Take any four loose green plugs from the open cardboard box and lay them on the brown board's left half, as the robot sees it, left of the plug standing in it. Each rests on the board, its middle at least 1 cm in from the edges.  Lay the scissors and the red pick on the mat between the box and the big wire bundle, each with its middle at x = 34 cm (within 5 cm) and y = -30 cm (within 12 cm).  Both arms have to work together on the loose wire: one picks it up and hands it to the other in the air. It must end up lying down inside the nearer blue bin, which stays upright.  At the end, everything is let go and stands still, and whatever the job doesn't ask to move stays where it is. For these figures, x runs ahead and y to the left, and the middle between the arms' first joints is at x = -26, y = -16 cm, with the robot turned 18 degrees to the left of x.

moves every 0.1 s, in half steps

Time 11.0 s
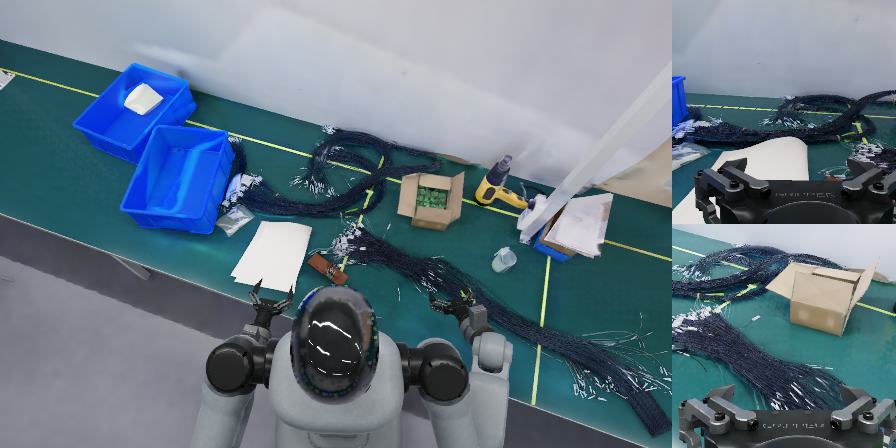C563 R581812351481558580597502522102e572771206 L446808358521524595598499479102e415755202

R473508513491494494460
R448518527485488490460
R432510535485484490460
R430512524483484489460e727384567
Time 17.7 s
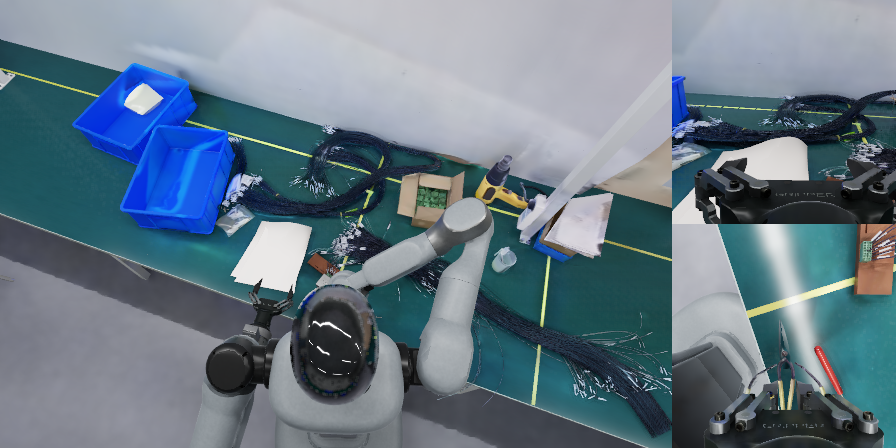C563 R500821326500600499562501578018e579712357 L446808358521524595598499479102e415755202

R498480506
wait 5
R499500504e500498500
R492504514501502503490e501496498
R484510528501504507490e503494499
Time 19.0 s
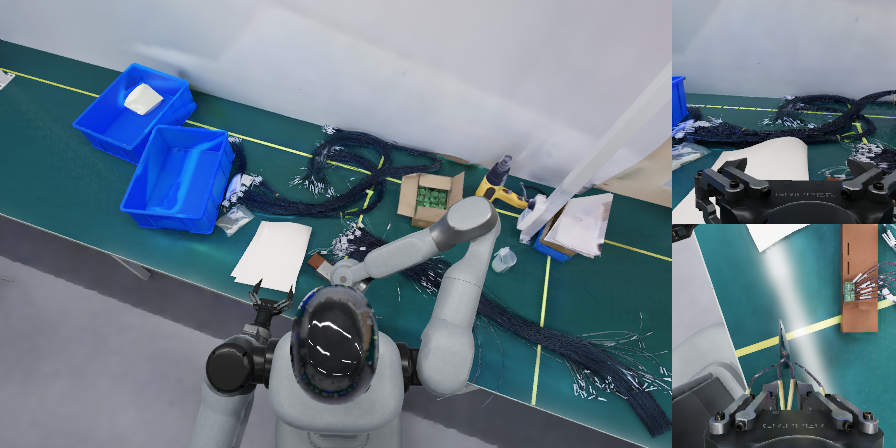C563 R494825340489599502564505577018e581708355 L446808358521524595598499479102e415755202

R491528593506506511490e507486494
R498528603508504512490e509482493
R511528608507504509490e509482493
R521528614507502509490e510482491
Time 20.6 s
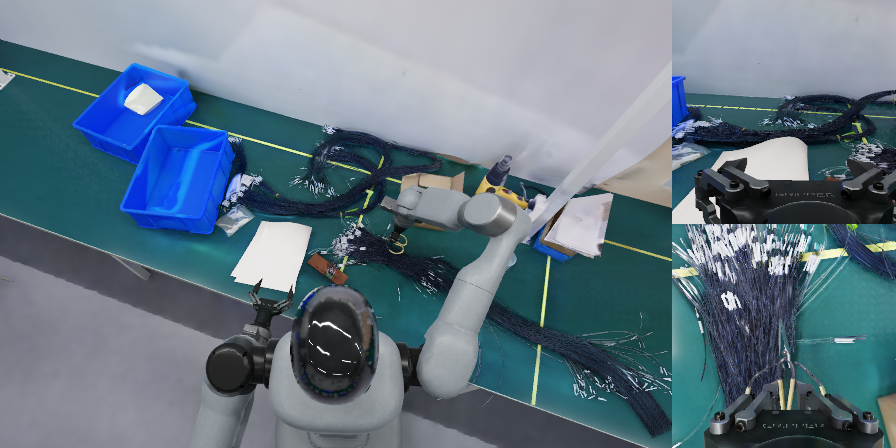C563 R549834403492600503547501588018e589694348 L446808358521524595598499479102e415755202

R598486520494500487490e505490493
R580488515496500490490e504492495
R561490509497500492490e503496497
R536494506e501498498
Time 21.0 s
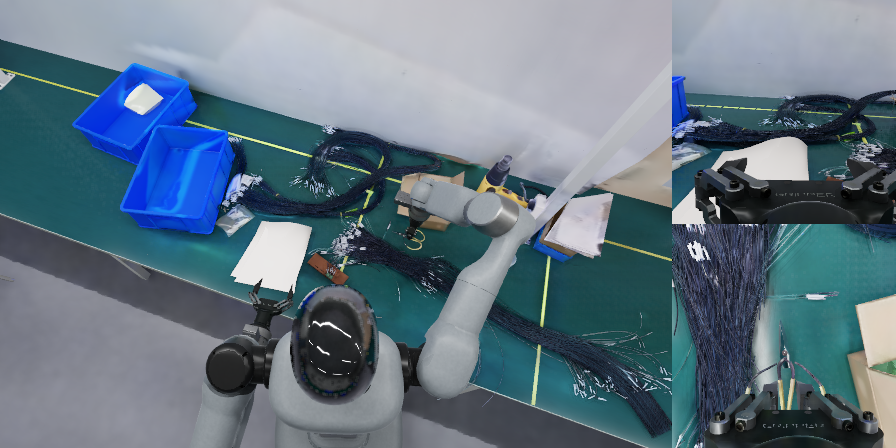C563 R563832405499600500547500588018e589692347 L446808358521524595598499479102e415755202

R516496504e500500500
R506498500
R502500501
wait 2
R502528505
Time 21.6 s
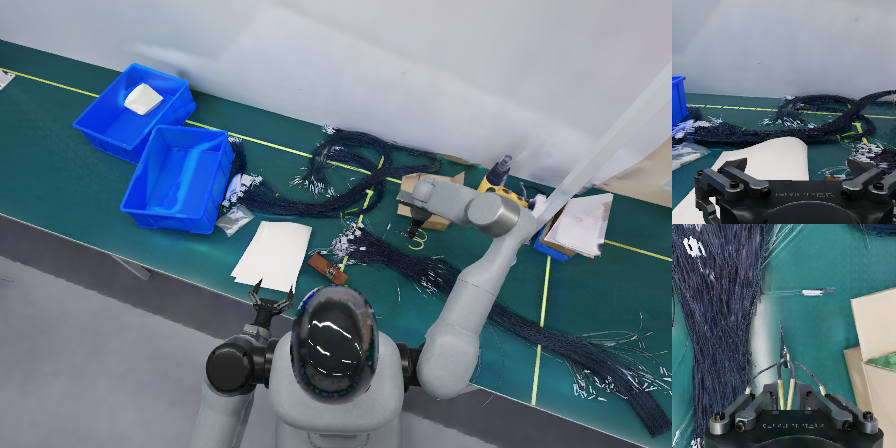C563 R565833405499600500547500588018e589693347 L446808358521524595598499479102e415755202

R503550510
R500552506e460526529
R499540508e457516526
R507534509
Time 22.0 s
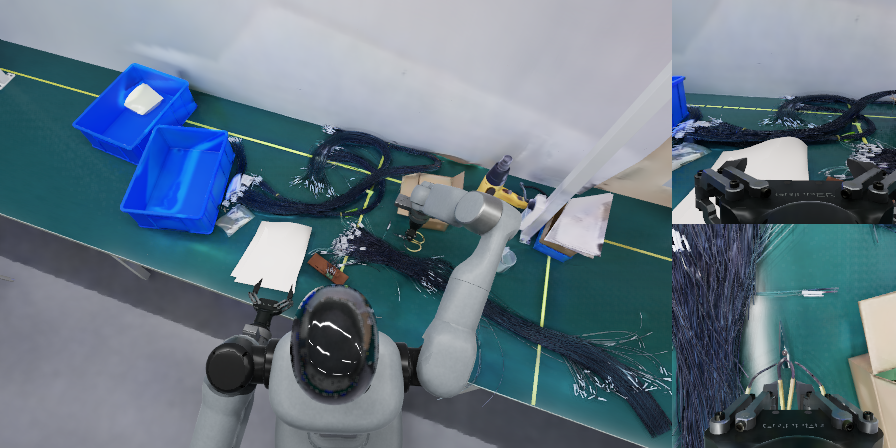C563 R564842407499600500547501588018e584697351 L446808358521524595598499479102e415755202

R507532505
R500524504
R500518504e478510511
R500516504e478508513
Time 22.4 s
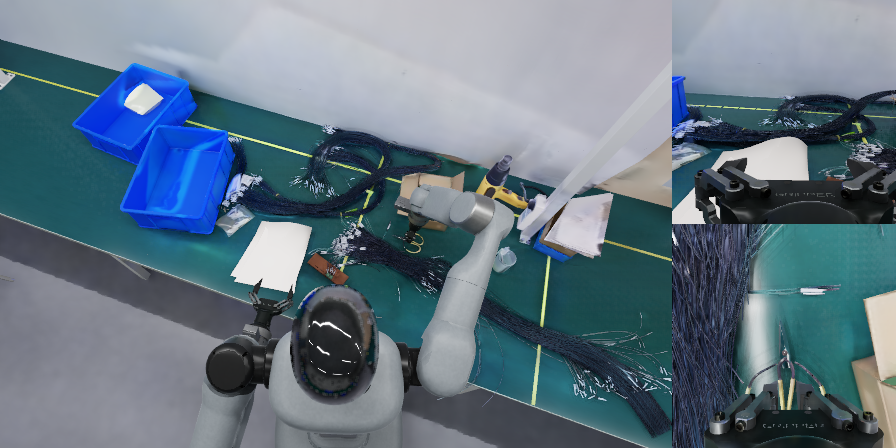C563 R564846407499600500547501588018e582700353 L446808358521524595598499479102e415755202

R505514504
R503514503
R499508502
R499508502
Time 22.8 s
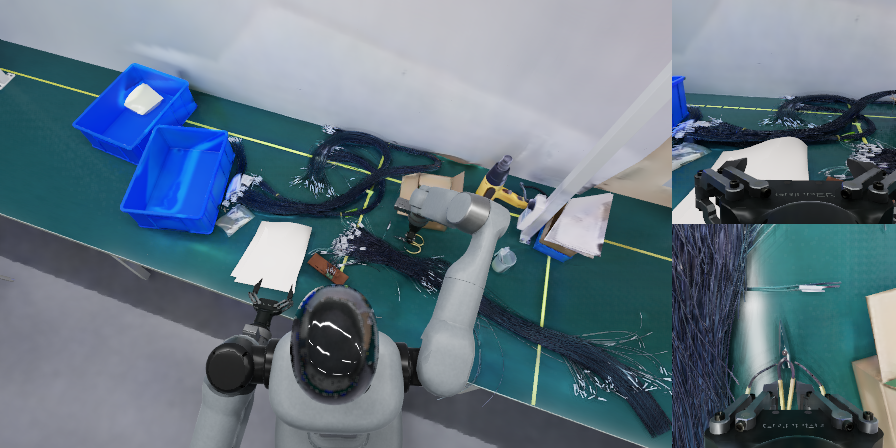C563 R565848408499600500547500588018e581702354 L446808358521524595598499479102e415755202

R499510504
R499510502
R499504502
hold
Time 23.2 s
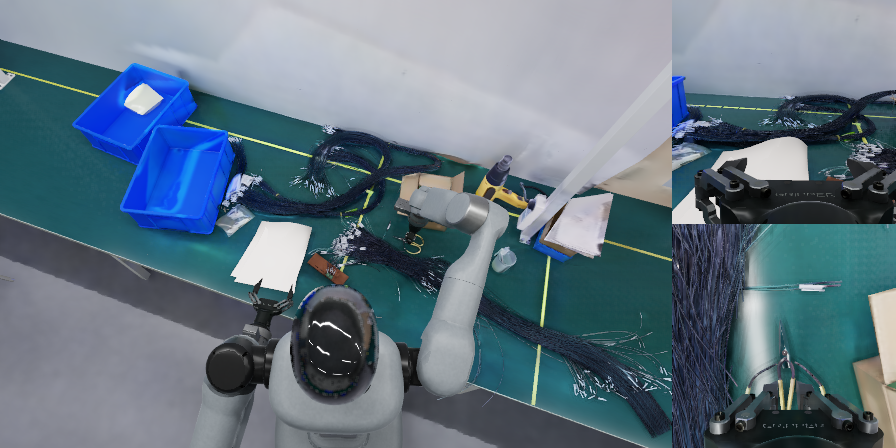C563 R565849408499600500547500588018e580703354 L446808358521524595598499479102e415755202

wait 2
R497500501498500499514
R497502501498500499513
R500502500500500500511
hold
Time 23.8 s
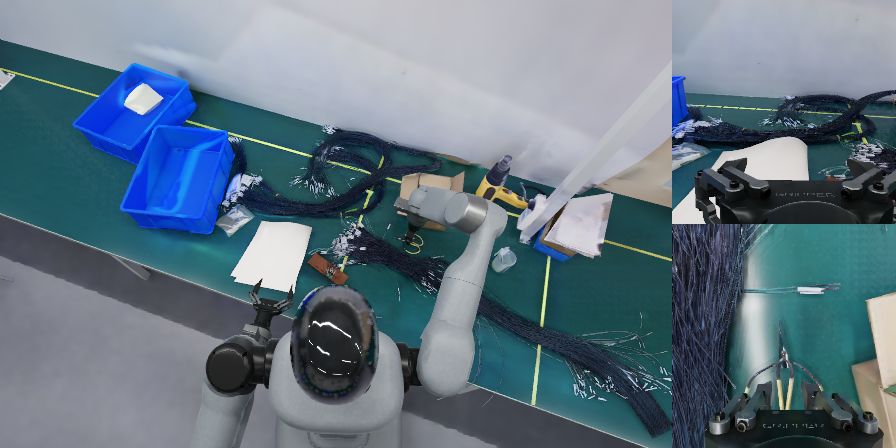C563 R565849408499600500547501588030e580702354 L446808358521524595598499479102e415755202

hold
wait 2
R501458498
R501414498
R501392507
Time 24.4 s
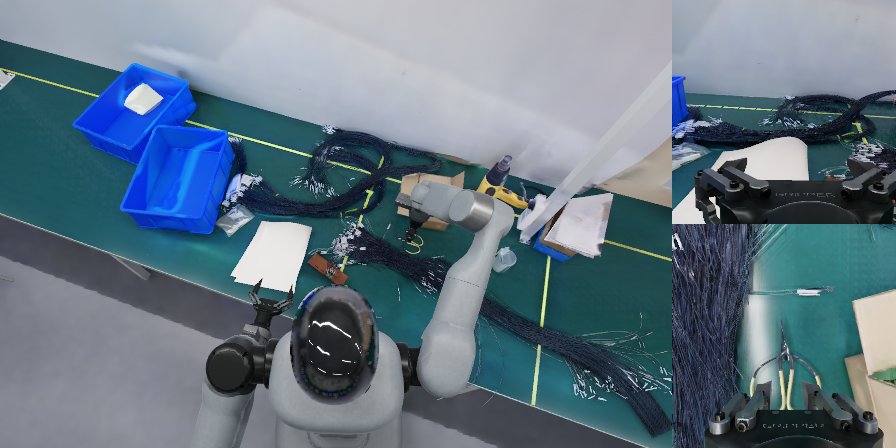C563 R565839408499600499547501588030e581695352 L446808358521524595598499479102e415755202

R501394503
R503438499e490452483
R502480501e489482496
R500502494
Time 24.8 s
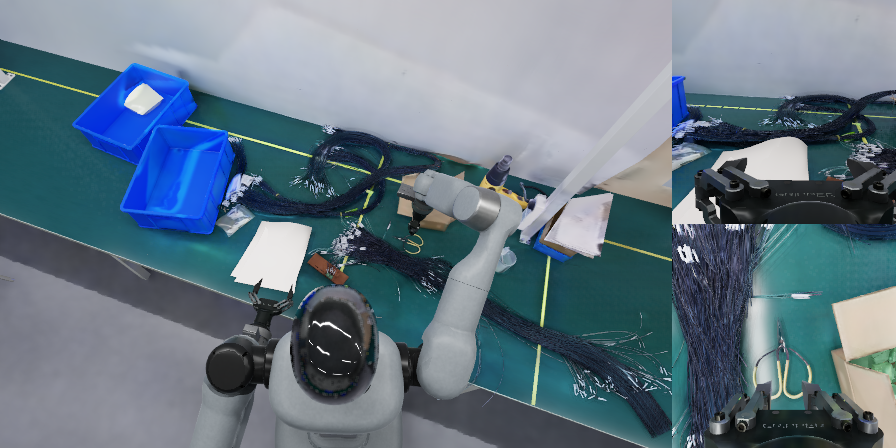C563 R565828408499600500547501588030e580686349 L446808358521524595598499479102e415755202

hold
hold
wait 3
R491504494e496500500
R471510482500496500500e493498501
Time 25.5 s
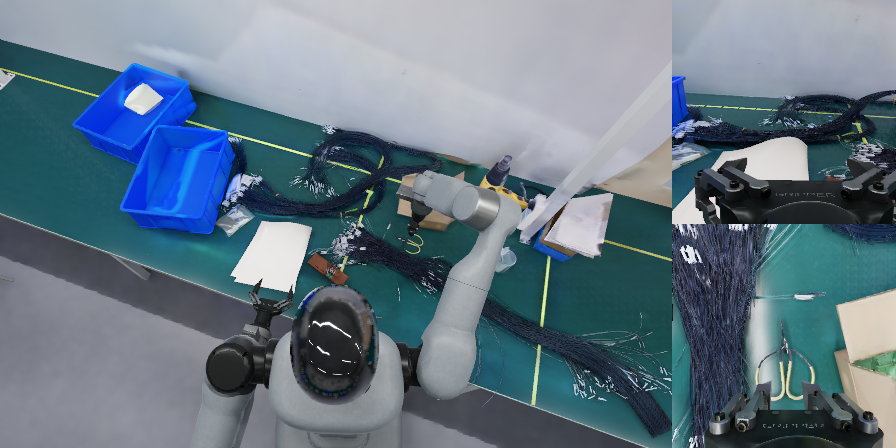C563 R564829407499600500547501588030e579686349 L446808358521524595598499479102e415755202

R440518461501492503500e488494502
R409524436500488504500e482490502
R394528410499486504500e478488502
R386526386499484504500e476486501
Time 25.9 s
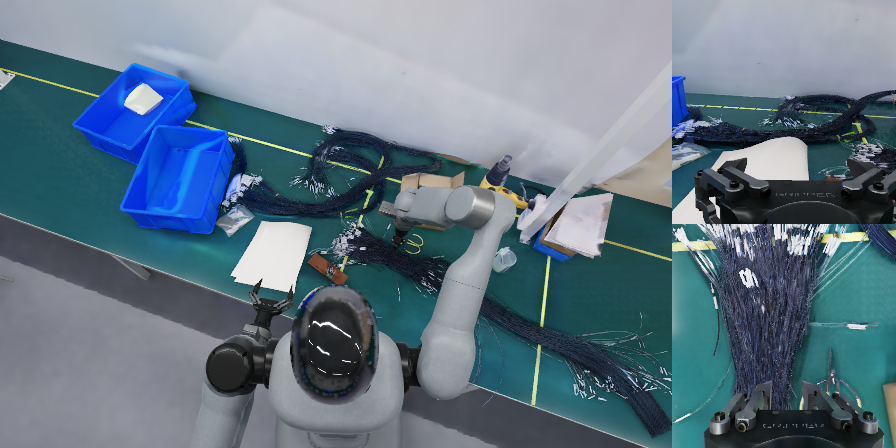C563 R546834394498600501540500592030e576684349 L446808358521524595598499479102e415755202

R388520365499482504500e476484501
R397514347497480503500e474484500
R414506339497478501500e472484500
R432496340496478499500e473484498
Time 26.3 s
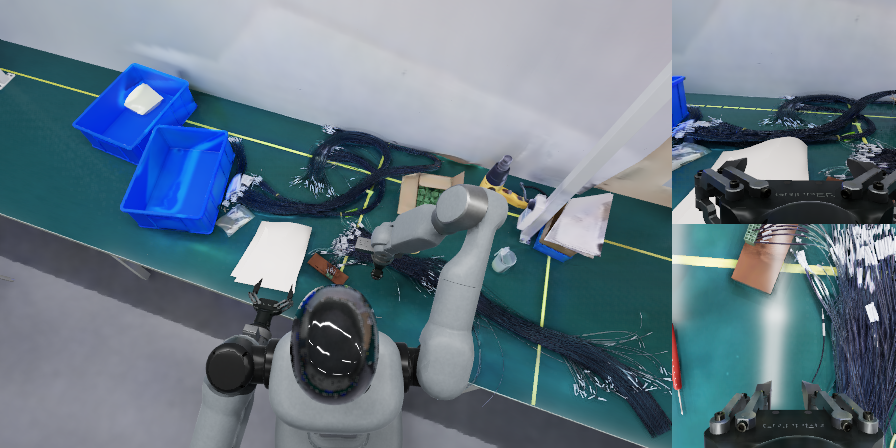C563 R528836365497600501528500596030e570681349 L446808358521524595598499479102e415755202

R450490344496480499500e475486499
R469486361499482497500e479488498
R485484380499484497500e482490497
R492484411499486497500e486490499
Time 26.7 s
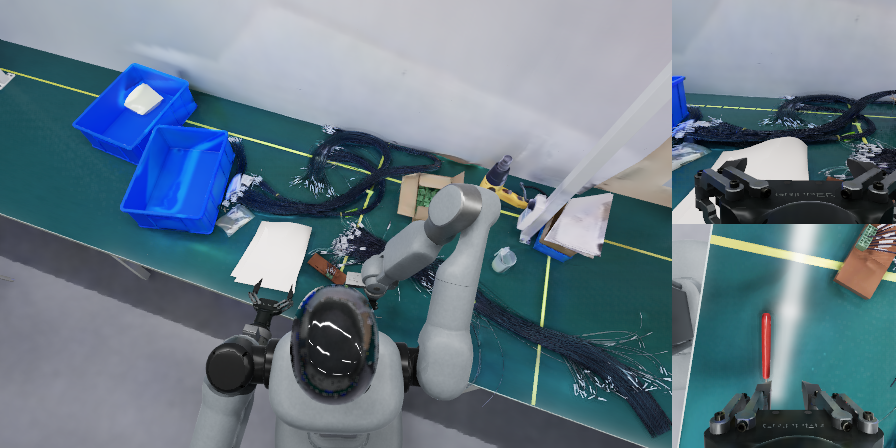C563 R523834339500600500517500599030e566679349 L446808358521524595598499479102e415755202

R497488447498492499500e492494499
R497494480e498498499
hold
R497500503
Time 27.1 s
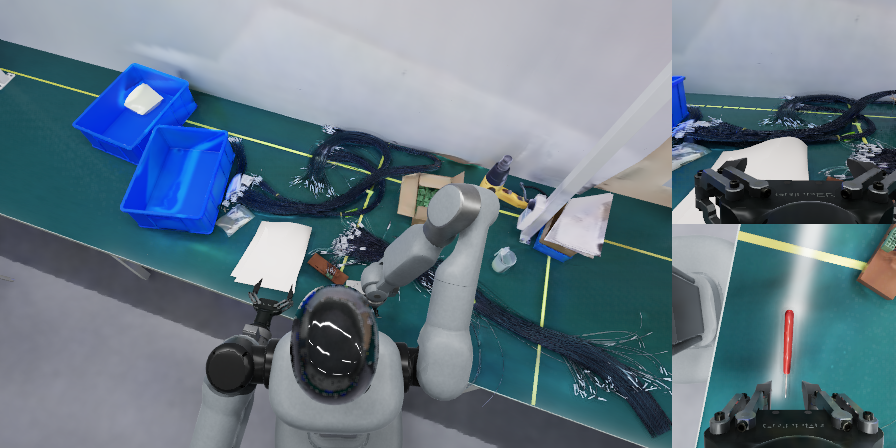C563 R523833335500600499514501599030e565679350 L446808358521524595598499479102e415755202

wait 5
R481524505500502500500
R467544508500504500500
R465546507500504500500e495568535
R479540504e513566527
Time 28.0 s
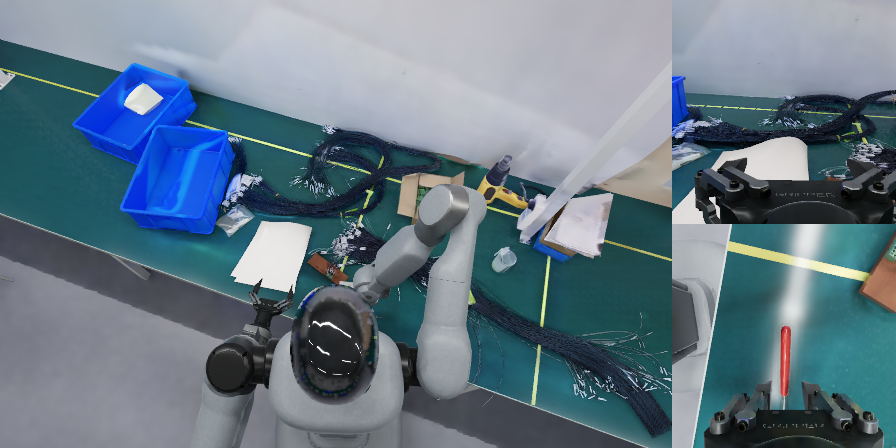C563 R517840336500600500516500599030e563688354 L446808358521524595598499479102e415755202

R485536500
R493530501
R495526502
R497522501500502500500e513534510
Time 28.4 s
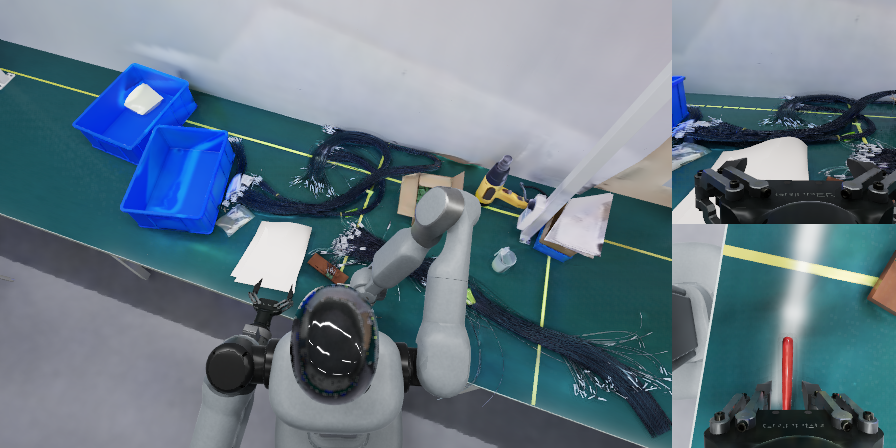C563 R515846336500600499517501599030e563695357 L446808358521524595598499479102e415755202

R499518502e519532507
R497512501
R497510503
R497510503
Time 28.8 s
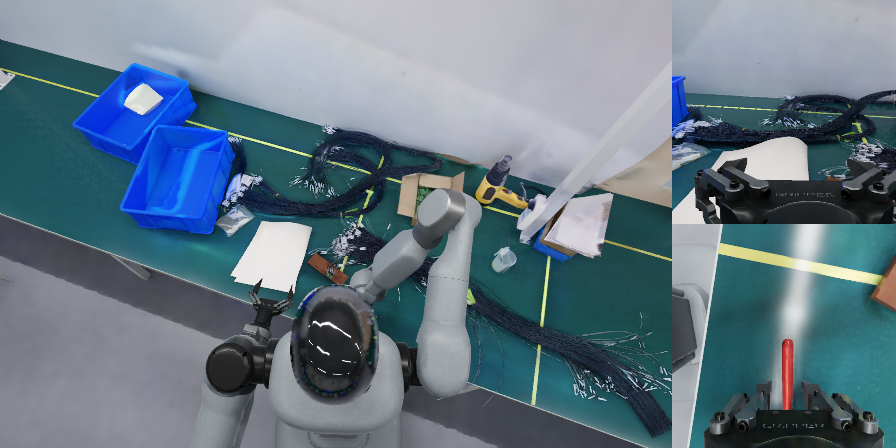C563 R515848336500600499518501598030e565700358 L446808358521524595598499479102e415755202

R499510502
R500512500e507518503
R502508501e510516502
hold
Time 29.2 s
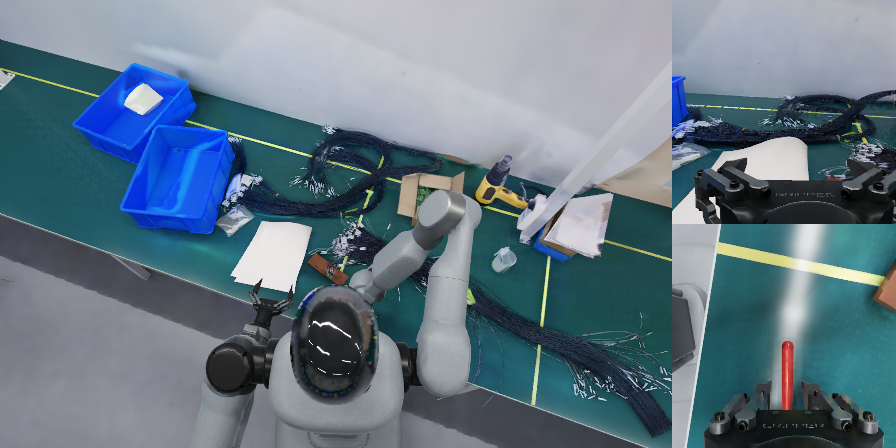C563 R515850337500600499518501598030e565702358 L446808358521524595598499479102e415755202

hold
hold
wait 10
R502504501500500500469
R502504501500500500469
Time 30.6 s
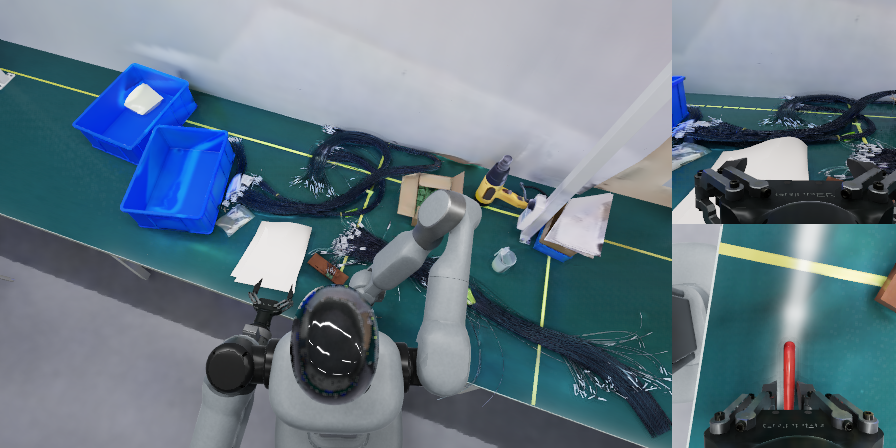C563 R515850336500600499518501598015e566702358 L446808358521524595598499479102e415755202

R503502503501500498480
R502502501501500498490
R502502501500500500490
R502502501500500500490
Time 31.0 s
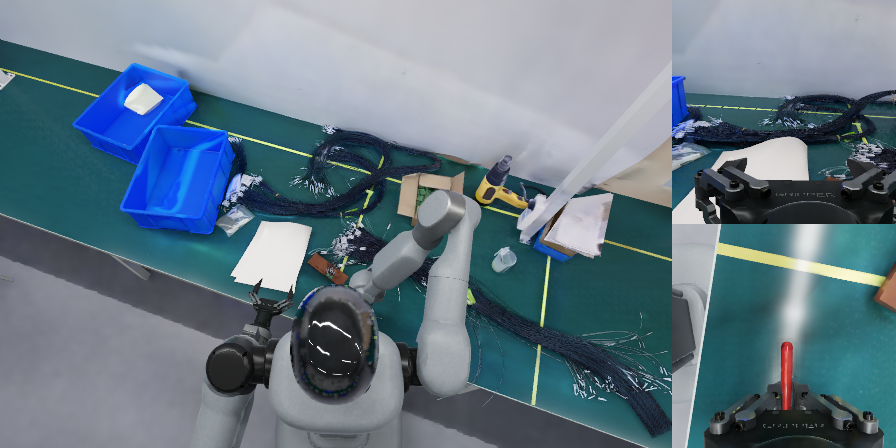C563 R515850336500600499518501598011e566701358 L446808358521524595598499479102e415755202

R502466501
R502432501
R498412499
R499410497
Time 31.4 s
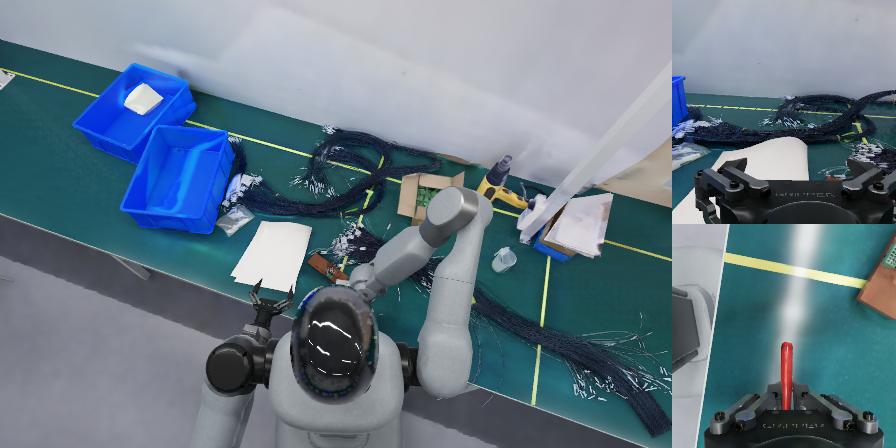C563 R515837337500600499519501598011e568691354 L446808358521524595598499479102e415755202

R497412497e498402456
R496412499e488396448
R499446502
R502482501
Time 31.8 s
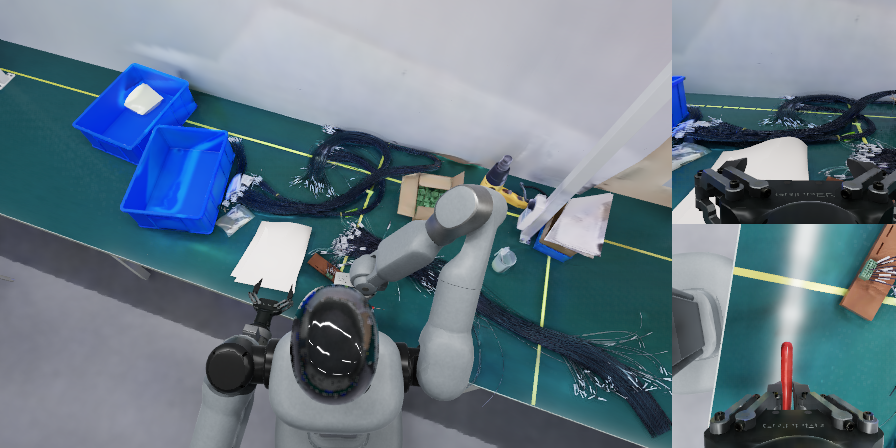C563 R515824338500600500518500598011e568676347 L446808358521524595598499479102e415755202

R503498493
R502498494
R501498496
R501498496
hold
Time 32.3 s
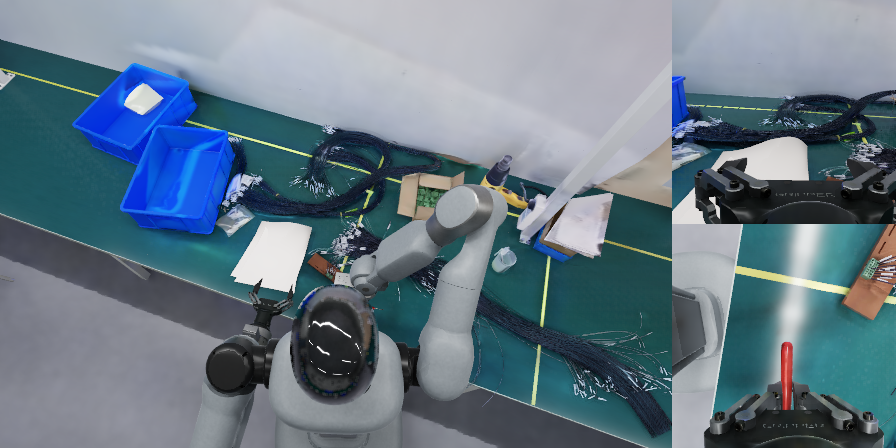C563 R515824337500600500518500598011e569676347 L446808358521524595598499479102e415755202

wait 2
R498504510501502503490e500502500
R495512539504504506490e502502501
R498524585506508511490e506506502
R511534625511510515490e510508502
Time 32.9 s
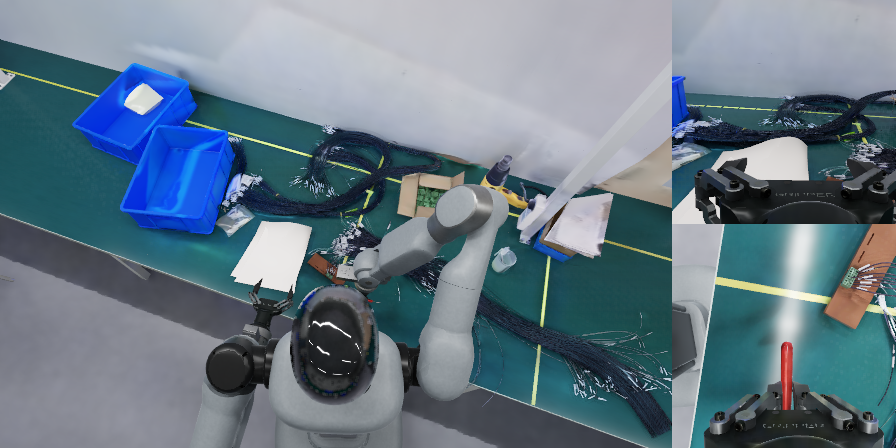C563 R514827347493600502520499598011e569676347 L446808358521524595598499479102e415755202

R535538656515510517490e514510503
R566536668514504514490e514510501
R604532671513496510490e516512502
R642526658514488503490e516512502
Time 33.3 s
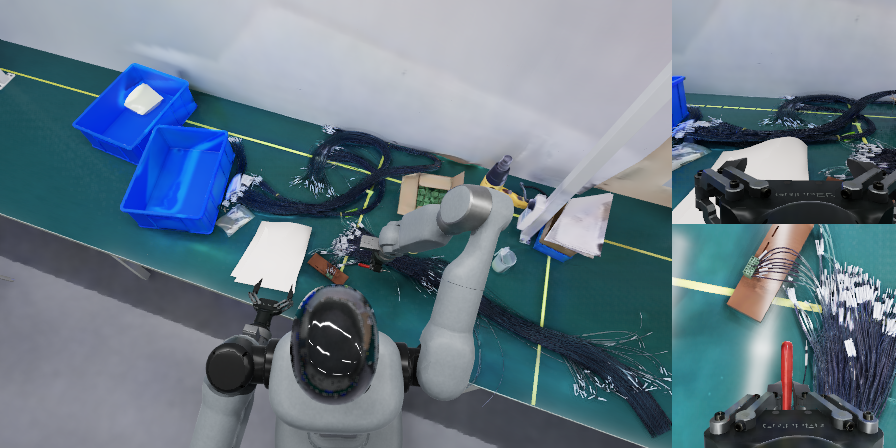C563 R528833379482598511518493598011e572678347 L446808358521524595598499479102e415755202

R676520630509482495490e516512502
R703510596503476486490e516512502
R715500566497474480490e517512500
R710490536492476477490e514510501
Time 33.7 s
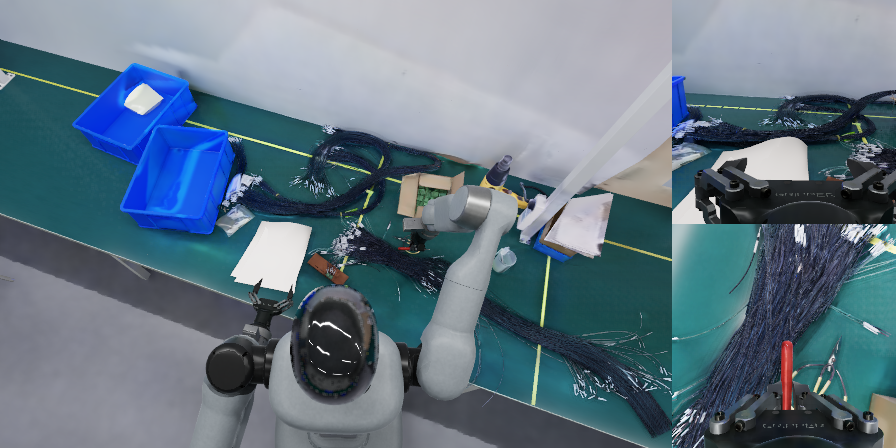C563 R567835394489599506497493600011e576680347 L446808358521524595598499479102e415755202

R685482516489478478490e511508500
R649480503490484481490e508506501
R592486502494492487490e504504500
R538494502498498495490e502502501
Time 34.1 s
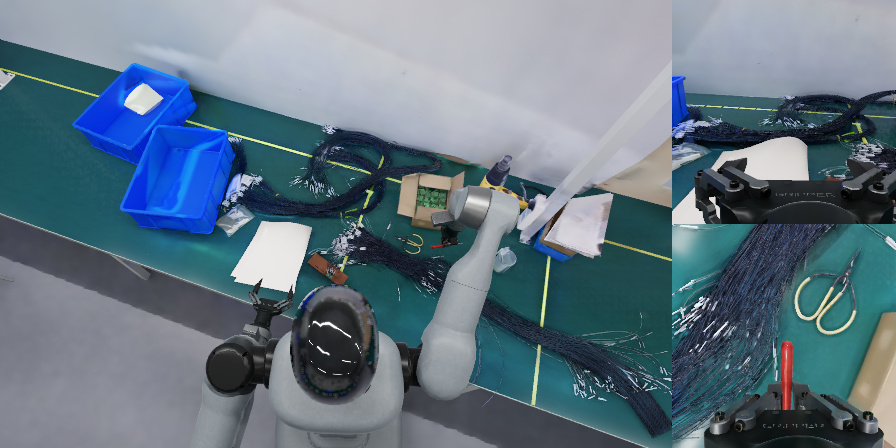C563 R592832395500600500487500599011e577681347 L446808358521524595598499479102e415755202

R507500503
hold
hold
hold
R503528503
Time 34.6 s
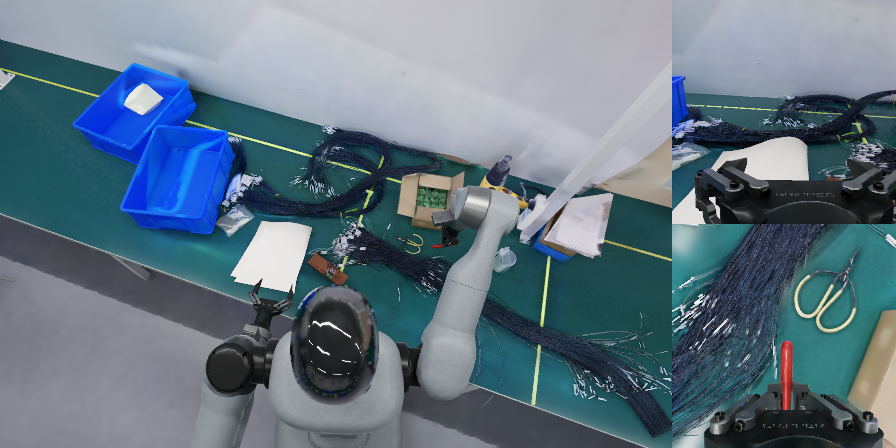C563 R593833395500600500487500599011e578683347 L446808358521524595598499479102e415755202

R503550508
R501552507e538546507
R500540511e548538498
R496532511
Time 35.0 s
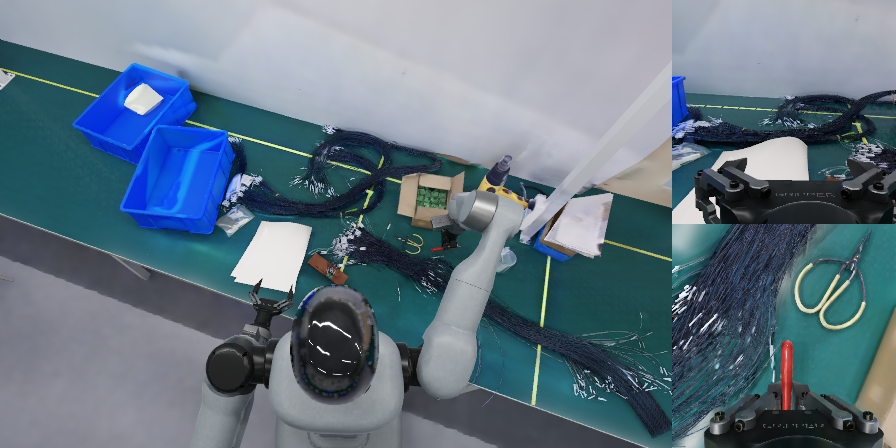C563 R594842396500600499487501599011e583690349 L446808358521524595598499479102e415755202

R496528509
R499522508e524524499
R500518506e528520494
R496514505
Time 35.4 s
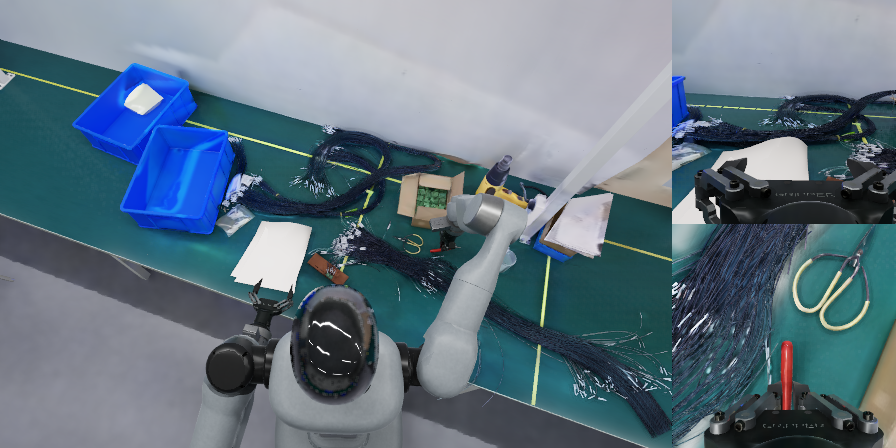C563 R594846397500600499487501599011e587695349 L446808358521524595598499479102e415755202

R498512506
R500512506
R498508506
R498508506e514510497
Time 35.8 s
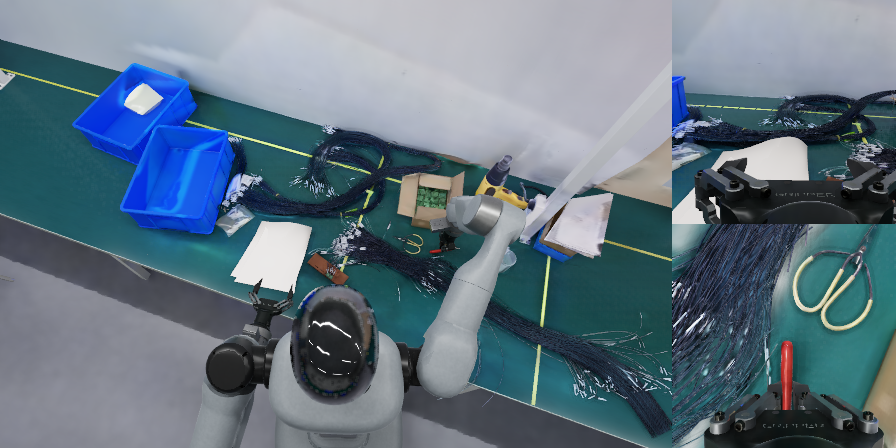C563 R594848397500600499487501599011e587697350 L446808358521524595598499479102e415755202

R498508506e517512496
R497506503
R497502503
hold
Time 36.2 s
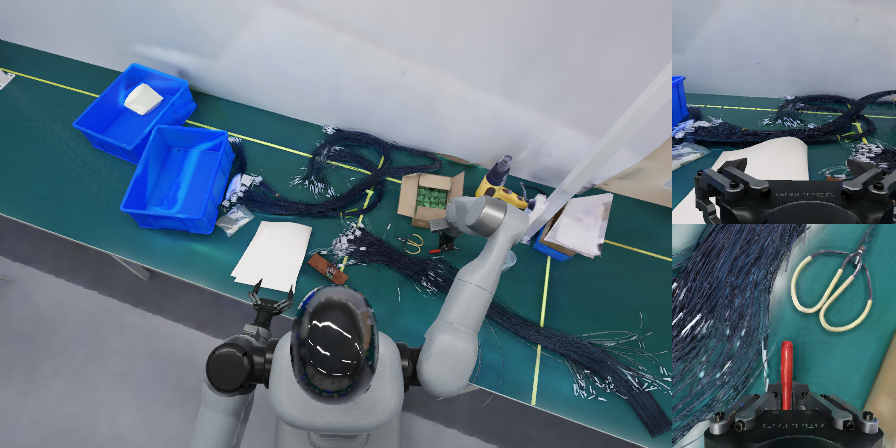C563 R594849397500600499487501599011e589698349 L446808358521524595598499479102e415755202

hold
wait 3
R500500500500498500524
R500500500500498500524
R500500500500500500519
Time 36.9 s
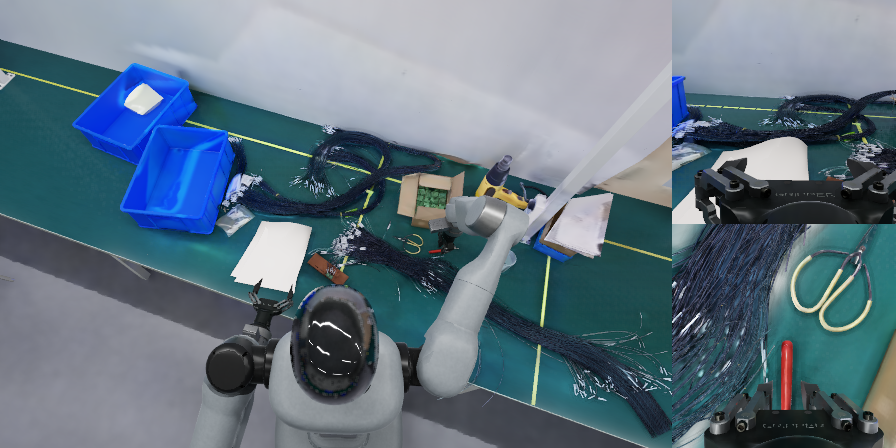C563 R594849398500600499487501599030e589698349 L446808358521524595598499479102e415755202

R500500500500500500506
hold
hold
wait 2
R500452500
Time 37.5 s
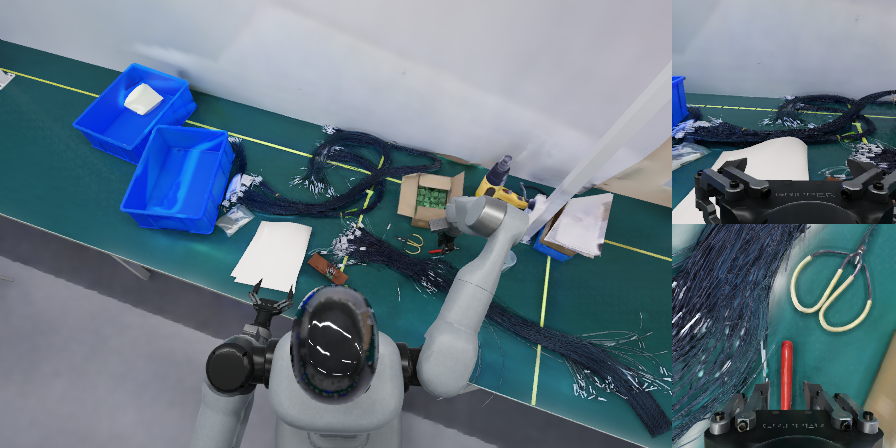C563 R594848397500600499486501599033e589696348 L446808358521524595598499479102e415755202

R500404500
R500378506
R500382500
R501382498
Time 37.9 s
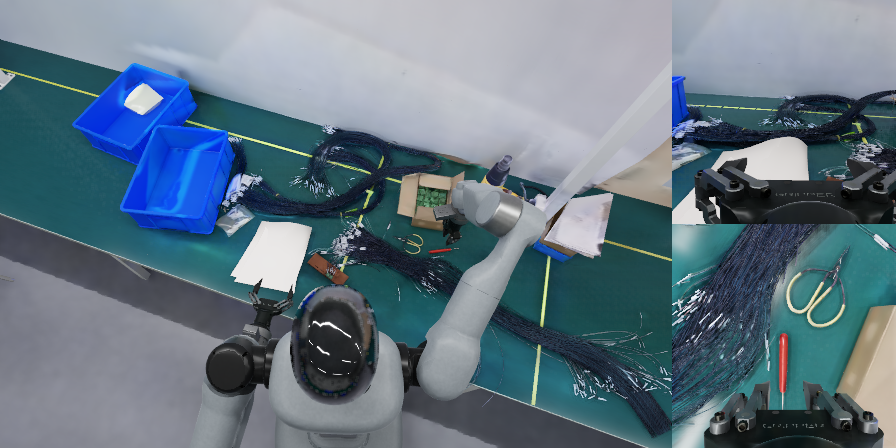C563 R594825398500600499486501599033e589681341 L446808358521524595598499479102e415755202

R501382498
R501430498e515462463
R501480498e516492483
R497504492
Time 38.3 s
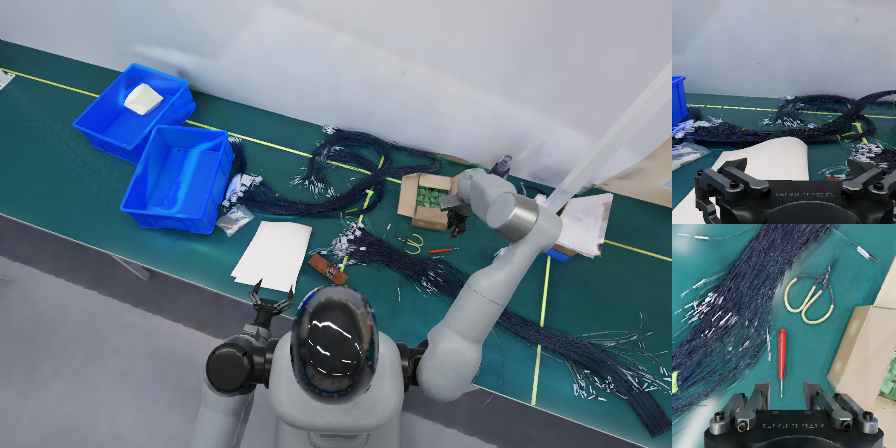C563 R594813398500600500486500599033e591674335 L446808358521524595598499479102e415755202

R497502497
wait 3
R501500520503498499500e498506506
R503496568508490497500e493522523
R504490626515480495500e484542539
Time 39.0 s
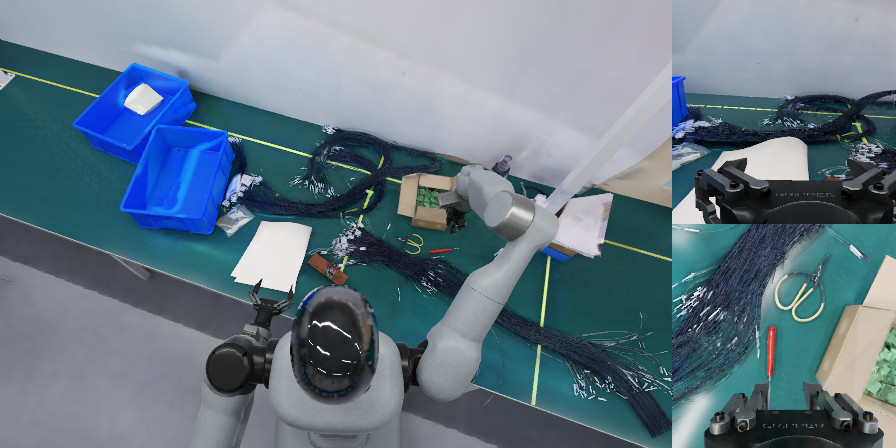C563 R594813406501600503481498598033e590677338 L446808358521524595598499479102e415755202

R498486661521474496500e480556550
R497484660521476496500e478562549
R496486634519480497500e481558542
R498488587512488498500e487540527
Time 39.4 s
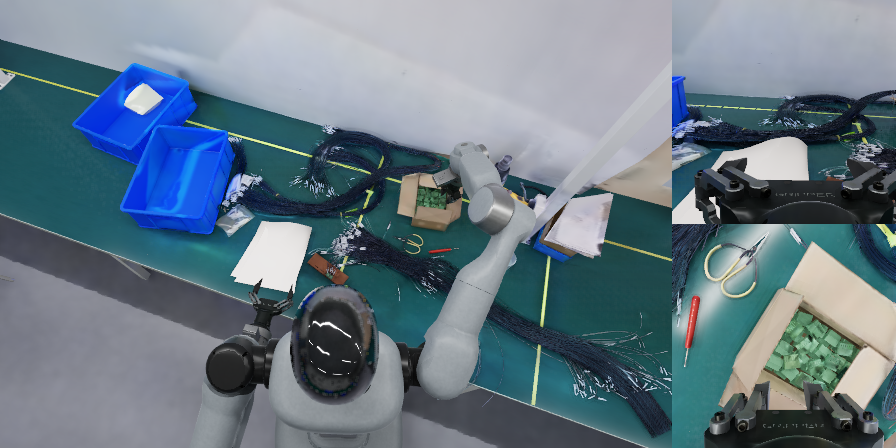C563 R593811433502599515465487593033e587687346 L446808358521524595598499479102e415755202

R500494539504496500500e493518512
R499496513
R499498504
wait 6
R501500507502506501500e499504502
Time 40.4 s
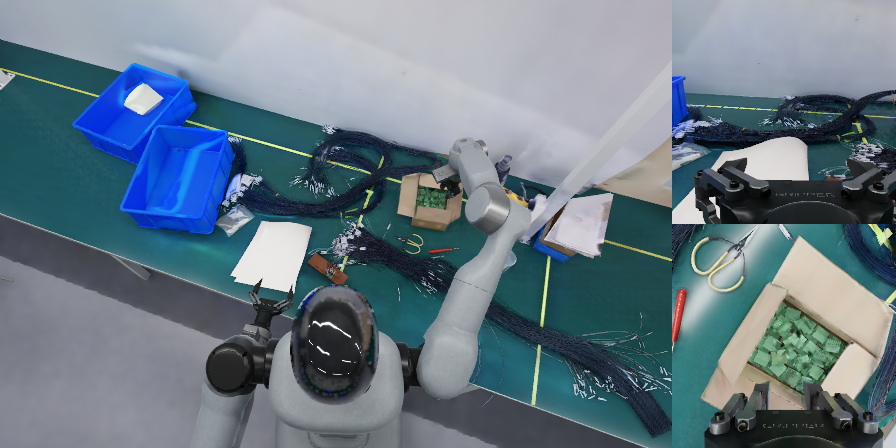C563 R593810437502599517465485593033e586690348 L446808358521524595598499479102e415755202

R505500519502522501500e496516509
R506500533500542504500e493534519
R495502539498558510500e489548523
R483504532494566515500e488558525
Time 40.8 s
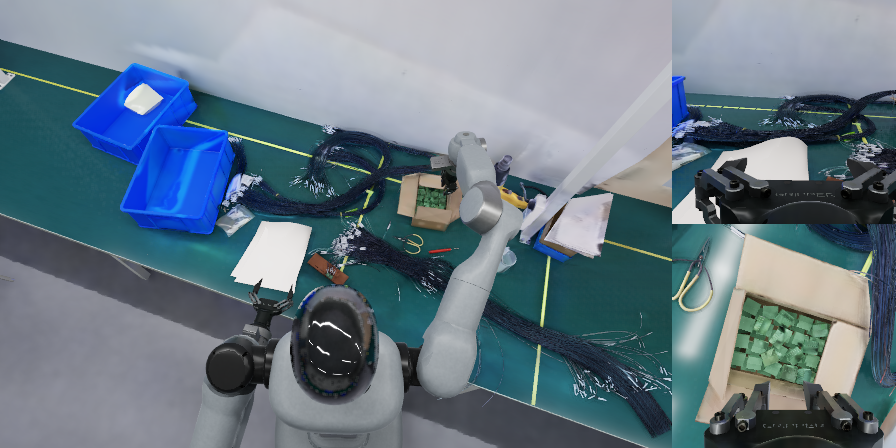C563 R594811441503599514493486599033e584695350 L446808358521524595598499479102e415755202

R463506522491566522500e489560523
R451504515490558526500e488556519
R452502511490546526500e490546515
R468500509495528517500e494530510
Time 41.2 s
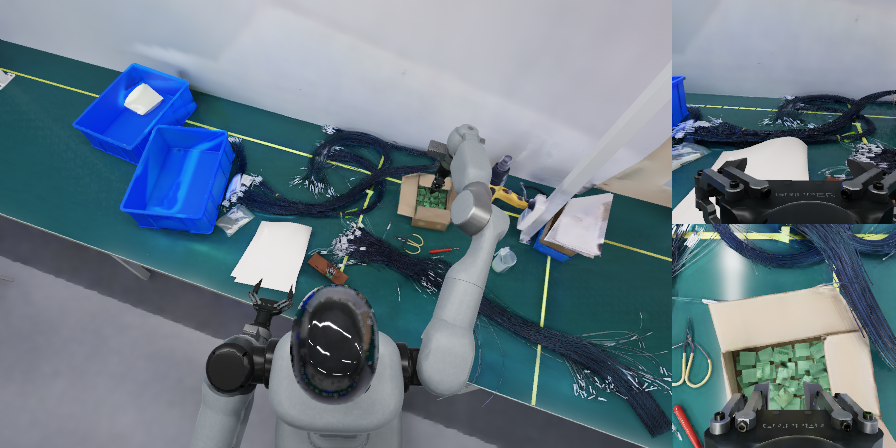C563 R583812444488599507538498592033e582706355 L446808358521524595598499479102e415755202

R493500506499510504500e499512504
hold
hold
hold
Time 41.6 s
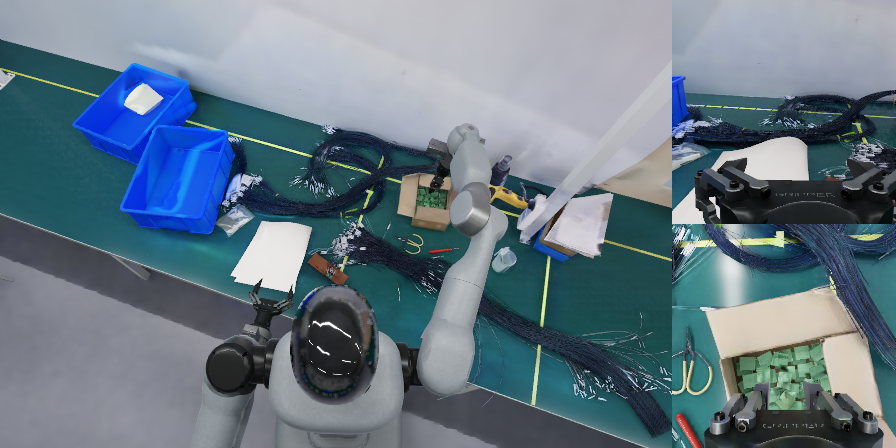C563 R583812444487599507541499591033e582707354 L446808358521524595598499479102e415755202

hold
R513500501503500499500e509494495
R542502497507500492500e526478484
R572504492515498484500e549460470
R579502486519494484500e562450458
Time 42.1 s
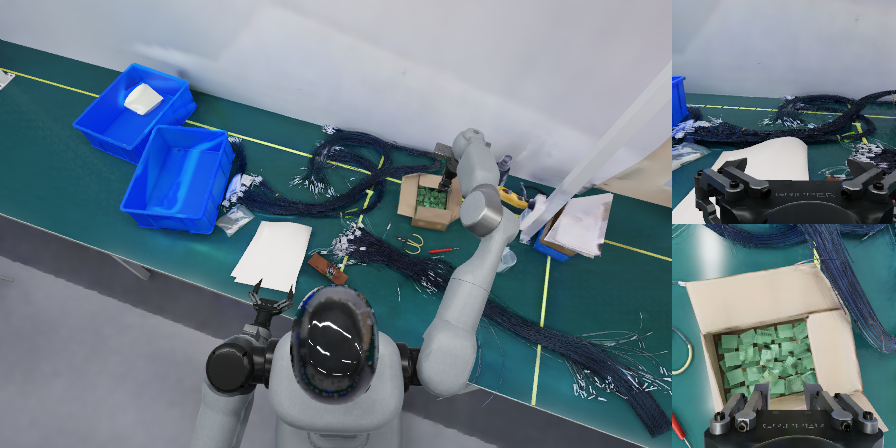C563 R591812445494599513540490591033e587704352 L446808358521524595598499479102e415755202

R559500481520492487500e562452452
R538498481519490490500e552460456
R513498484510492496500e533476470
R503500488e513490488
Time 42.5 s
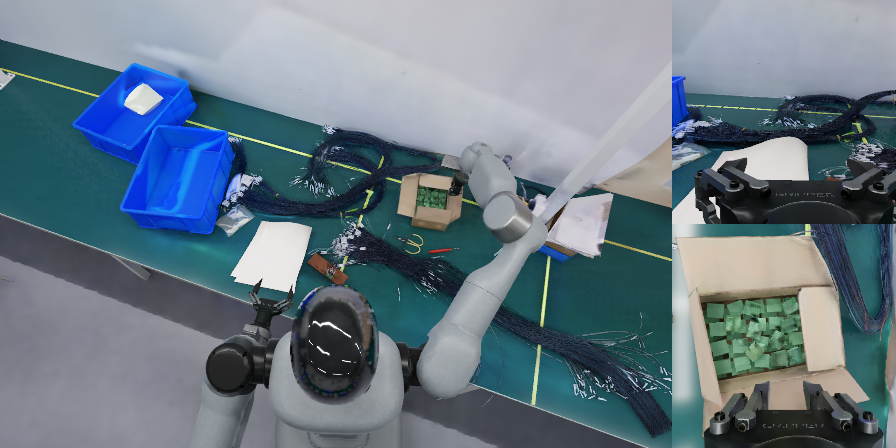C563 R601812442501597526533475591033e597696344 L446808358521524595598499479102e415755202

hold
hold
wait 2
R481522503496502505500
R461544506490504509500
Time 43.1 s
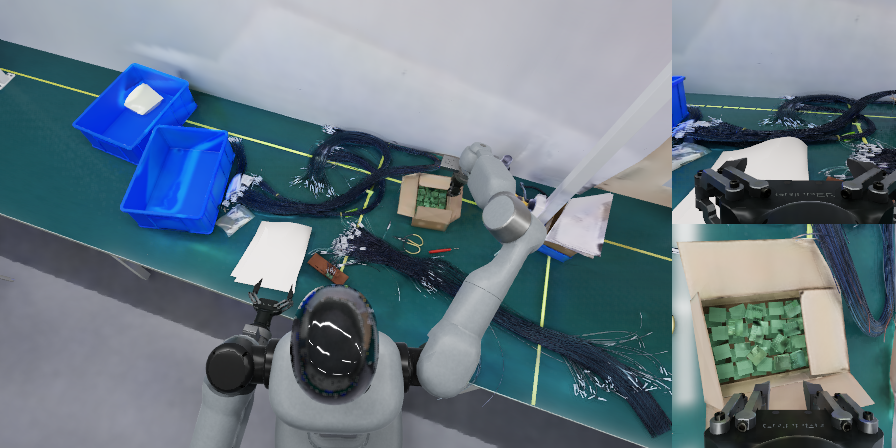C563 R598814442499597524534478591033e596698345 L446808358521524595598499479102e415755202

R457546505491502507500
R458542509491502507500
R454548508488504508500
R458544509491504507500
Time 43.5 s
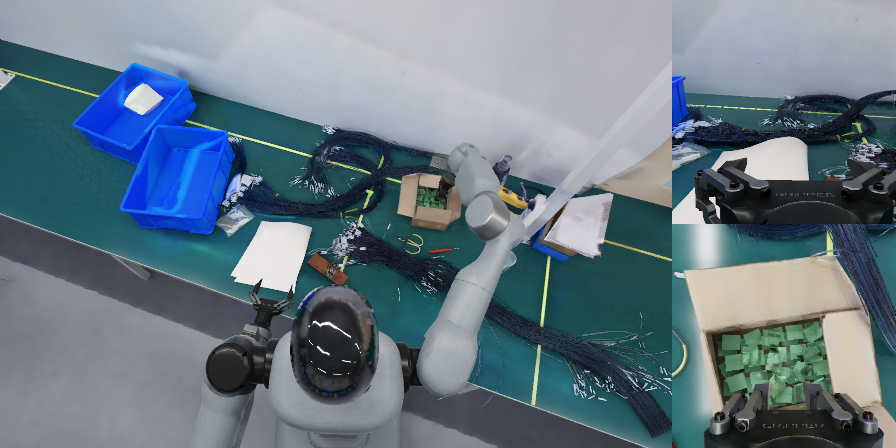C563 R589824443494598516537487592033e590708351 L446808358521524595598499479102e415755202

R460544510491504507500
R459546512491504507500
R460546510491502507500
R476540507494502504500
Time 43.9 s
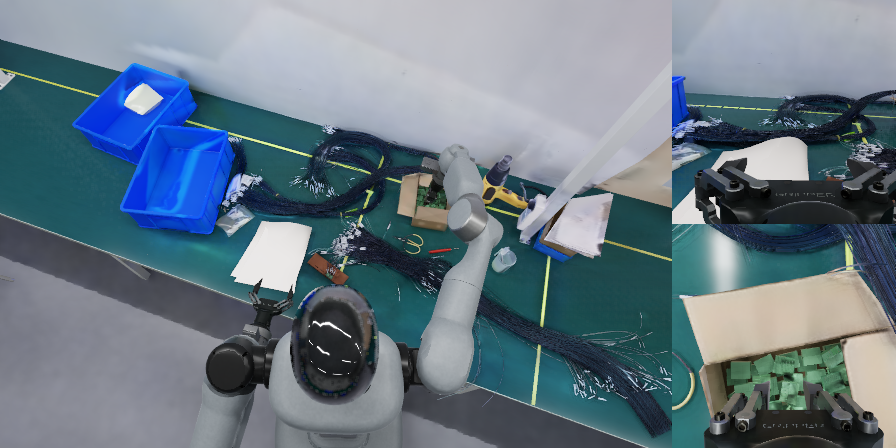C563 R581833444489599509540496592033e583720356 L446808358521524595598499479102e415755202

R487534510497502501500
R487530506497502503500
R488524504
R493518506
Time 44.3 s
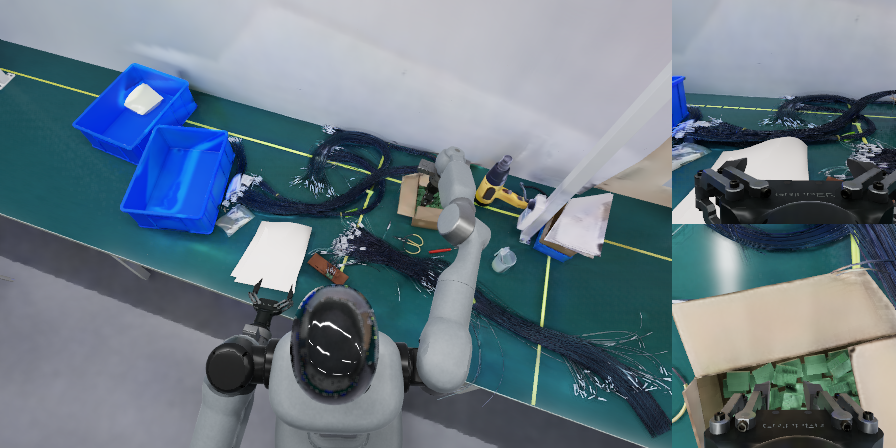C563 R580839445488599508541498591033e579728357 L446808358521524595598499479102e415755202

R492514503
R490514503499500502500
R492512503e487532501
R493508501
